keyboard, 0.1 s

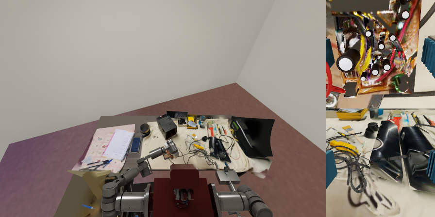R 452 1103 382, -1 34 94, 100 1 1, 74. L 63 1209 511, 11 99 10, 64 0 -77, 74. Camera 1242, -2 74 68, 100 2 0

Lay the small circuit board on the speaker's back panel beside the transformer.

-
